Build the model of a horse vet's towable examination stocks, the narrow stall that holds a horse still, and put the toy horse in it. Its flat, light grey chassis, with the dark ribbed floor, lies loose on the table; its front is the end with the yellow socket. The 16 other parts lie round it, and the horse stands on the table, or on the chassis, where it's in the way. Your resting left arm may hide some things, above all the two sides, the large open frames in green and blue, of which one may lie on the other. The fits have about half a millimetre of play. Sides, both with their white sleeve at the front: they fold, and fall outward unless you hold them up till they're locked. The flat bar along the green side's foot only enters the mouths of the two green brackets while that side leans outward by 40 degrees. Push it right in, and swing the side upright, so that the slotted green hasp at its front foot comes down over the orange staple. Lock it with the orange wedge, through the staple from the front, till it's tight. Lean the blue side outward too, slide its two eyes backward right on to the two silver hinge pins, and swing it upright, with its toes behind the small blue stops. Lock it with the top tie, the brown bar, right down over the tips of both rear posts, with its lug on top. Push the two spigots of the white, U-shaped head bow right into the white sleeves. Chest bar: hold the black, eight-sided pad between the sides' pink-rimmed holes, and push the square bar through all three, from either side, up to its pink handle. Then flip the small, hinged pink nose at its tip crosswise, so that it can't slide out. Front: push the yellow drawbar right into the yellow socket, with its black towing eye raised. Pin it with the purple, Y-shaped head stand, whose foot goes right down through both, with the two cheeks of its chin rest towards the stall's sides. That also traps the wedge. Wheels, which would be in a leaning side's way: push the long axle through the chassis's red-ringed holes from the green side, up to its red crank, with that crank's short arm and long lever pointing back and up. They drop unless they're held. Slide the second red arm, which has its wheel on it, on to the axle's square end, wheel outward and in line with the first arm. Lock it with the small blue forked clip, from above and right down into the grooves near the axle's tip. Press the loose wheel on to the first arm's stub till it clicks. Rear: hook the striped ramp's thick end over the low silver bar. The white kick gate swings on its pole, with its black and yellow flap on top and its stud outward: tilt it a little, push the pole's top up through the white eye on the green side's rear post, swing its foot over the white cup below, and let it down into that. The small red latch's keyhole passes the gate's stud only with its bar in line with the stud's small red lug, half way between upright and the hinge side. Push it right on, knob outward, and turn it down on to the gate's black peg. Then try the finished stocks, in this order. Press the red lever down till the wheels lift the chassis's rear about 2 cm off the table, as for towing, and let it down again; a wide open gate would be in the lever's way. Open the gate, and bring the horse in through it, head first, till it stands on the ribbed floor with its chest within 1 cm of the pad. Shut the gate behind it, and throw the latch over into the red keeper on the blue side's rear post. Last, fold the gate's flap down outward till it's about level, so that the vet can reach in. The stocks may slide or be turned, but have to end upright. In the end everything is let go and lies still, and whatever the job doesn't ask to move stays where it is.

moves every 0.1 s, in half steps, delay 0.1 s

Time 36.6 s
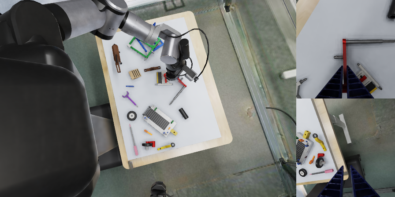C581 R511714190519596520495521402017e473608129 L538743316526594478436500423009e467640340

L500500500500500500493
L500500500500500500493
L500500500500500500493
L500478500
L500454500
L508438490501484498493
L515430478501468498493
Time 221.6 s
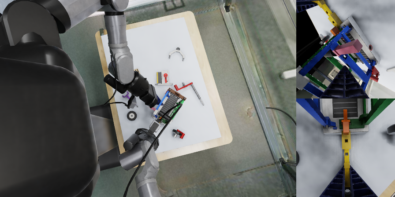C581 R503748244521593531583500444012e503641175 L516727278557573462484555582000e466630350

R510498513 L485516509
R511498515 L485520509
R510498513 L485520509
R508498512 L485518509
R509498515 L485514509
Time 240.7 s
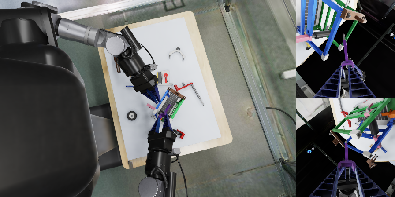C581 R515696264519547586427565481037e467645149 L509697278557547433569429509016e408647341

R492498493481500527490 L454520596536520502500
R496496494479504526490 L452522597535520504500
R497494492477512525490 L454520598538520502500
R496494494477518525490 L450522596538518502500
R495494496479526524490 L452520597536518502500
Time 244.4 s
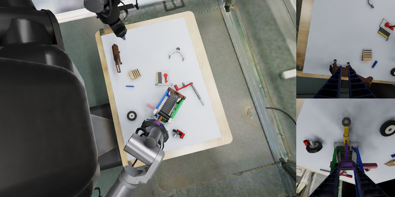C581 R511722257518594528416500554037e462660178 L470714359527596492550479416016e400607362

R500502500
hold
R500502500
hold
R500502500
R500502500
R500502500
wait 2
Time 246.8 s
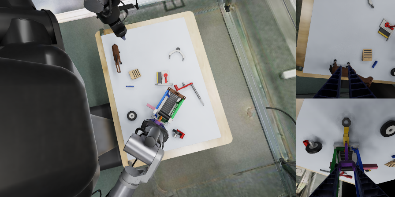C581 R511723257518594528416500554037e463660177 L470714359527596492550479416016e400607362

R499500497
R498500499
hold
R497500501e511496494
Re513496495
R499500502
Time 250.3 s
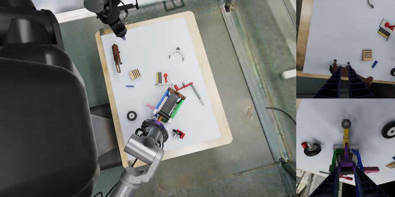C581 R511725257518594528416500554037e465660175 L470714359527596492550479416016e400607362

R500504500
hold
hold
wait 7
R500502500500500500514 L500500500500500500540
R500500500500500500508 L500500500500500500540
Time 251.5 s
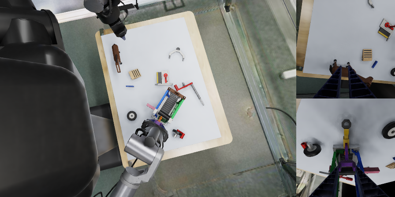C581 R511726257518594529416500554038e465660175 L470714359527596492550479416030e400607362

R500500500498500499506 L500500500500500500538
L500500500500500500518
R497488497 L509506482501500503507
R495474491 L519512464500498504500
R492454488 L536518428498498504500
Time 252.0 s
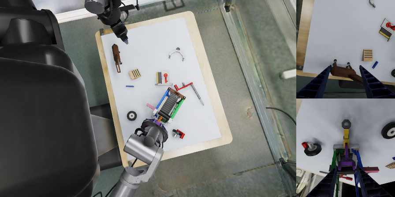C581 R510724256518594528416500554045e465659175 L471715357525596493551480416067e401610362

R493440486502498501500 L546524409500496506500
R498452456494490498500 L551526391500498506500
R503472424483482495500 L549526390501498507500
R505488409478478495500 L540528385501496507500
R507494410478476495500 L536528385500496506500
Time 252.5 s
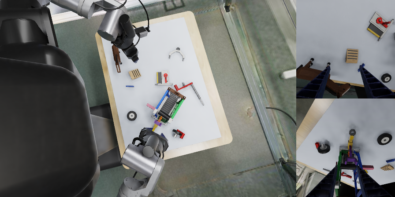C581 R509714245516596522411505545045e467656167 L480722335519598496557486419067e411630358

R508498406476476495500 L523528384499496508500
R505496407476476495500 L518530386501496509500
R505496407476476497500 L508532385501496509500e558562442
R504498406476476497500 L504530385501494509500e553554438
R506498405476476495500 L494530387501496509500
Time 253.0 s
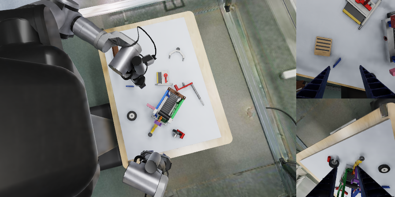C581 R510714221517598505404516522045e471647153 L485729306511599498563491422067e425649343

R502498406477476497500 L488530387501496509500
R503498408477476497500 L477532391503496510500
R505498409477476497500 L473530392503496510500
R503498424482480497500 L470526404501496509500
R500500437484484498500 L472524415501496507500e525514450
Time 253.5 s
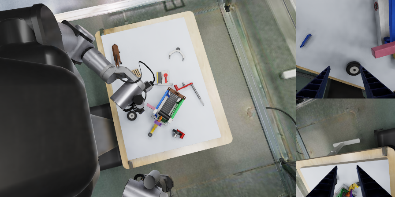C581 R511714197521597489402520497045e472635141 L481737278503600500567498426067e433660324

R500500457488490497500 L480518444e525506471
R499500471494494500500 L489510463501500503500
R499500487 L496504483
R500498496 L499500493
hold
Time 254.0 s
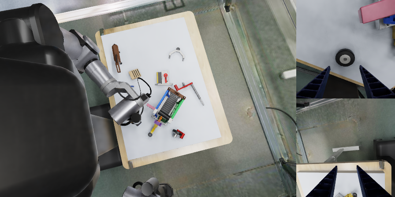C581 R511714189523596484403521489045e472629137 L477740267500600500569501427067e437662316

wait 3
L501506498
L501510498
L500514500
L500514500e513496510
L501514498e517496511
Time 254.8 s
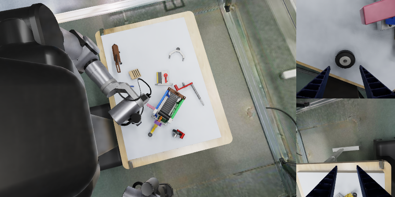C581 R511714189523596484403521488045e472629137 L477742267500600500569501427067e437662316

L502510501
L500510500
L500512500
L498514499
L499514497
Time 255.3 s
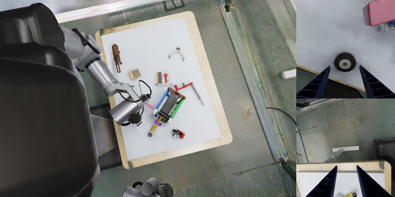C581 R511714189523596484403521488045e472629137 L477745267500600501569501427067e439662317

L500514500e512496507
L500514500e516496509
L501512503
L498510499
L498510499
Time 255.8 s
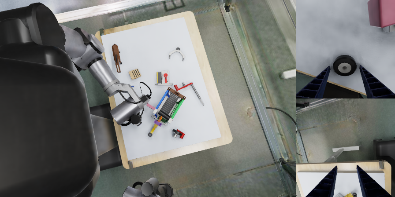C581 R511714189523596484403521488045e472629137 L477748267500600501569501427067e441661318

L501506498
hold
hold
hold
L501500498501502498460
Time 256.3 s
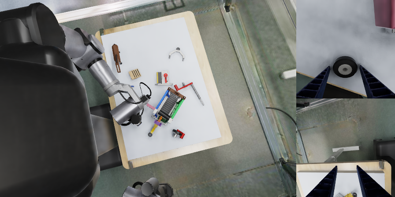C581 R511714189523596484403521488045e472629137 L477749267500600501569501427067e441661318

L501500498501502498460
L499500497500500500460
L499500497498500499460
L500500500500500500460
L497500501500500500460
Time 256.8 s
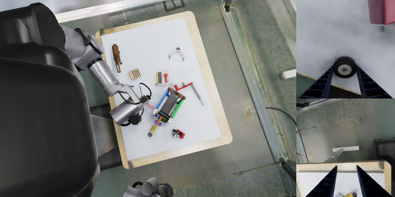C581 R511714189523596484403521488045e472629137 L477749266501600501568500427052e441661318

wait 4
L501476503
L501454503
L505444541500484500490
L508444581498470499490
L511454610500464500490
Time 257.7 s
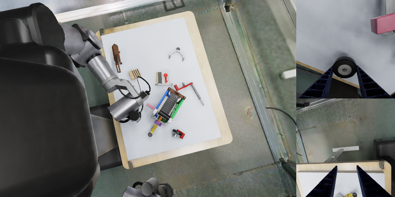C581 R511714189523596484403521488045e472629137 L477739275500600501575501434052e438659325

L510464612500460500490e471464583
L511478621500458500490e468458580
L512486624500460500490
L511494626500458500490
L511498626501456498490
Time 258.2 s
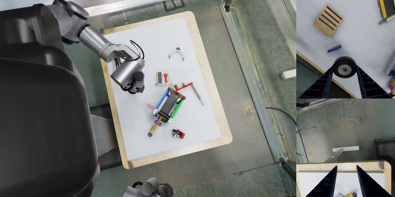C581 R511714189523596484403521488045e472629137 L480734306500600500594500465052e429650343

L508502629500456500490
L506502628500456500490
L509512631502458501490
L507522626502458501490
L508530624502458501490
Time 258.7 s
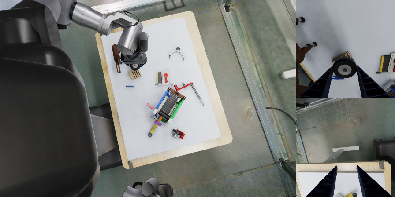C581 R511714189523596484403521488045e472629137 L482736334500600500600500499052e423643351

L506536619501460503490
L504546581502474501490
L503554540500486500490
L500544511497494501490
L500526504
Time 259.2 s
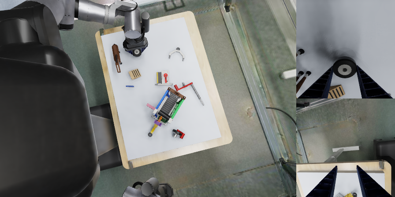C581 R511714189523596484403521488045e472629137 L483747355499600501597501523052e426643351

L501512498
L501504498
hold
hold
R500500500500500500540 L500500500500500500514
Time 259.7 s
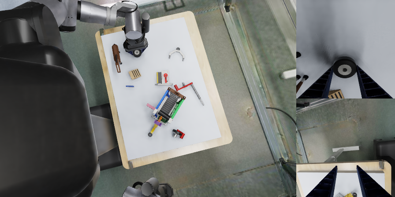C581 R511714189523596484403521488045e472629137 L483749355499600500597501523052e427644350

R500500500500500500540 L500500500500500500510
R500500500500500500540 L500500500500500500508
R500500500500500500526
R503494519503504499514 L500494500
R506488539506508500500 L500490500
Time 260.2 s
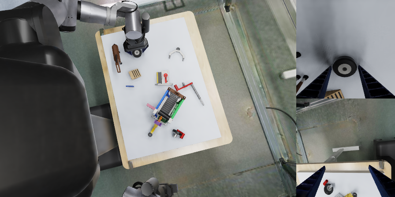C581 R511713189523596484403521489101e472630138 L483749355499600500597501523061e427644350

R510476577514514502500 L500482500
R515466597519518501500 L500478500
R517464613523520501500 L500474500
R517468613523520503500 L500470500
R517478613523522503500e551534566 L500468500
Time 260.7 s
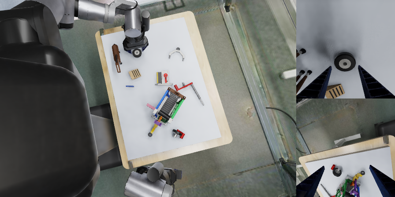C581 R513706210519598494402519507103e478641149 L483744355499600500597501523061e426642352

R518484611521522502500e551526566 L500466500
R514492614520520504500 L500464500
R512498615522522505500 L503460499
R515502612520522504500 L503462499
R514502614521522502500e526516569 L500464500
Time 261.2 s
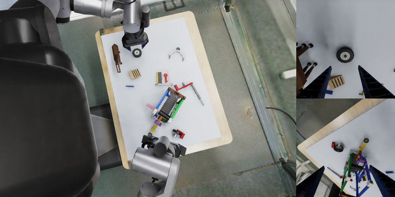C581 R518703240517598510406513530103e487650168 L483735355499600500597501523061e423639355

R513502616523522503500e525510566 L498468499
R513502611520520504500 L500472500
R511502600518520503500 L500478500
R509504588516518502500 L500482500
R506504561510512502500 L500488500
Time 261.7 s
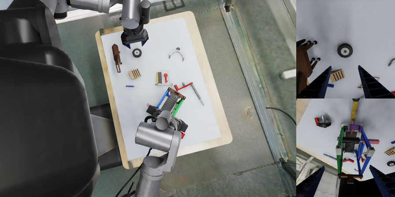C581 R521703268518595525413504550103e490654185 L483728355499600500597501523061e422635357

R504502538506508502500e516494519 L500490500
R501502518e516492504 L500494500
R500502504
R498504499
hold
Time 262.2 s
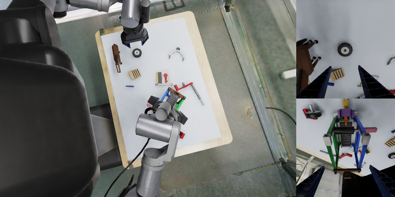C581 R522703275519594528416500554103e491654190 L483726355499600500597501523061e421635357

hold
R500508500
R502514501
R500516500
R499516502
R499516502e510494496
R499516502e513492495
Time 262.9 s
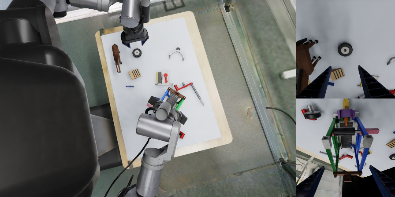C581 R522706275519594528416500554103e491654189 L483726355499600500597501523061e421635357

R502516501
R499516502
R499516502
R499516502
R499516502
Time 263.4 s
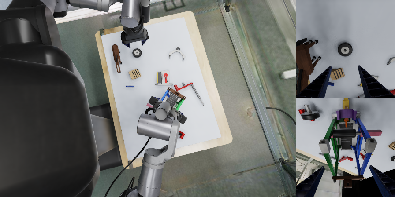C581 R523710275519594528416501554103e492653189 L483726355499600500597501523061e421635357

R499510502
R497508503
R497510503e507496499
R497508501e510494497
hold
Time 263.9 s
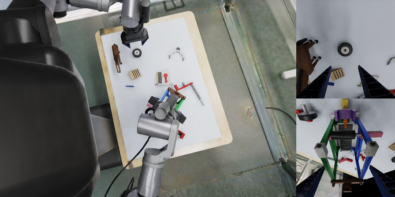C581 R523712276519594528416500554103e492653188 L483726355499600500597501523061e421635357

hold
hold
R499502502500500500495
R499500502500500500495
R500500500500500500494
R500500500500500500494
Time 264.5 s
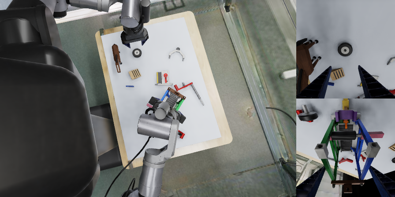C581 R523712276519594528416501554098e493653188 L483726355499600500597501523061e421635357

R499500502500500500494
R499500502500500500494
R499500502500500500494
R499500502500500500494
R500500500500500500494
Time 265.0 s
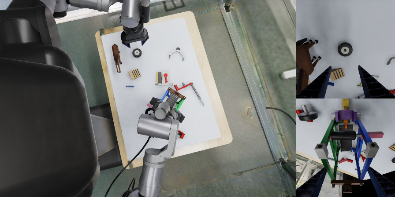C581 R523712276519594528416501554089e493652188 L483726355499600500597501523061e421635357

R500500500500500500495
R493492501500496500495
R488486502500492500507
R459486511502468501500
R434488523503448499500
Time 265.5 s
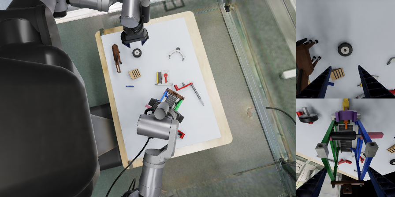C581 R520712275516595528413501549089e494652188 L483726355499600500597501523061e421635357

R432490524504438500500
R440492521504432502500
R460492514503432499500
R469492513503432499500
R480494511503434499500
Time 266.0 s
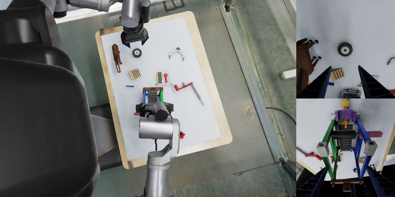C581 R503711279494594532401499484089e501646188 L483726355499600500597501523061e421635357

R484496513502434501500
R488496513500434500500
R488496513500434500500
R490496509500434500500
R492498510502434501500
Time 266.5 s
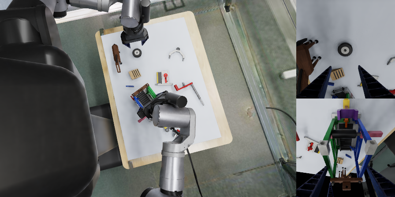C581 R499711281477594525425499434089e509639197 L483726355499600500597501523061e421635357

R494498510500438500500
R494500509500442500500
R494502504500454500500
R497502503498468499500
R497508501498484499500
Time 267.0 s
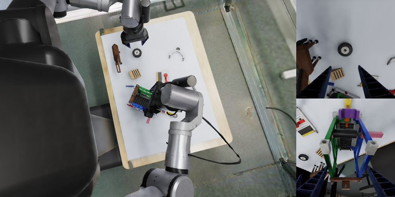C581 R498711283468594510470500405089e511633212 L483726355499600500597501523061e421635357

R498514499
R497512497e503494503
R497508497e504492502
R499504497
R499504497
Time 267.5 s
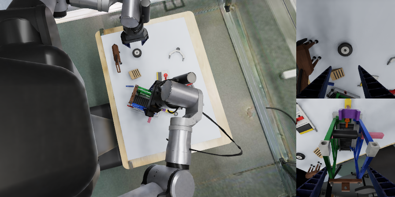C581 R497712283467594509472500404089e512632214 L483726355499600500597501523061e421635357

R499504497
R499504497
R499504497
R499504497
R499502497500498500515 L500500500500500500464
R501502498500498500515 L500500500500500500464
R500500500499500502509 L500500500500500500477
L500500500500500500495
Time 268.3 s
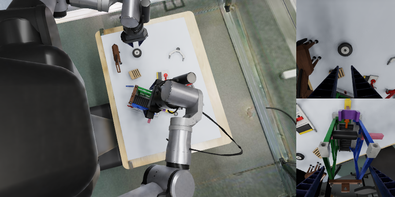C581 R498712283467594509472499404102e512632214 L483726355499600500597501523028e422635357

R501476503 L509504499499490497500
R504456502 L520506499500480496500
R511448479504498495500 L539512501497462492500
R513452451504496491500 L551514501496448488500
R513480415503494486500e527482403 L557516504496442488500
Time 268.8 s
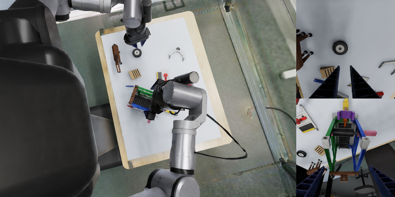C581 R499704279469595509472500404103e514629208 L488728355503600499590497543025e423638355

R509504393505492483500e516488381 L558516500495442487500
R507518376504492480500 L562516501495442487500
R504514383506492481500 L558518502495442487500
R505514381506492481500 L560516501495442487500
R504514383505492483500 L558516500495442487500
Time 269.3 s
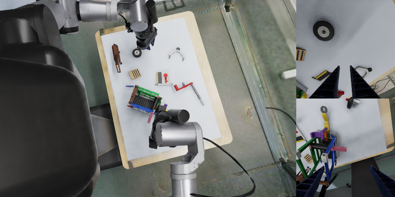C581 R504706251486598512478508403103e516625179 L503732355516599500554492584025e428647347

R503516380503492482500 L560516501495442487500
R505516381504492480500 L558518500495442487500
R503514382505492483500 L560516501496442488500
R503514380505494483500 L559516498494442489500
R506516379503494482500 L559516498495442487500
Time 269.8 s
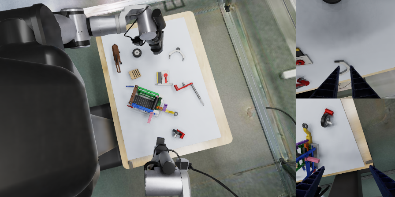C581 R508710221504599516486516402103e505615150 L519736356525597507501493600025e435654337

R501516380503494482500 L556518499495442487500
R503514393502496484500 L549516496496452490500
R500514400501496487500 L541512500497460492500
R500510431502496490500 L529510499496472494500e530498491
R499508450500498494500 L520508498497482497500e520496499
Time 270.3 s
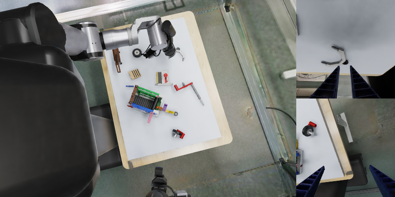C581 R511713192519596519494521402103e489599134 L532739356530594516454500589025e446657327

R498502480 L506504500500492500500
R497502490 L503502497
hold
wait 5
L500506500
L500510500
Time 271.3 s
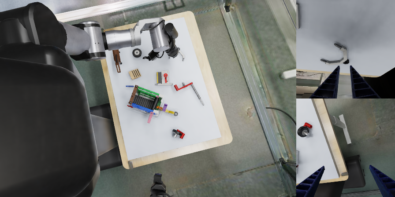C581 R511714190520596520495521402103e487596132 L533740356530594517451500587025e448657327

L500514500
L500514500
L497514501
L499514502
L500514500e504494510
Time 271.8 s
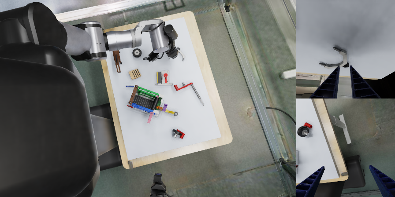C581 R511714190520596520495521402103e487596132 L533744356530594517451500587025e450657327

L503512499e506494511
L498514504
L501514503
L500514500
L501510498
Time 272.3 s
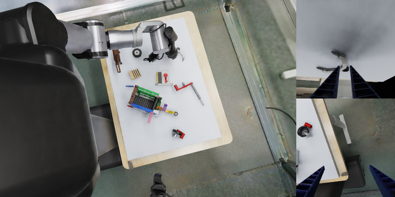C581 R511714190520596520495521402103e487596132 L534747357530594517451500587025e451656328

L501510498
L500510500
L501506498
hold
hold
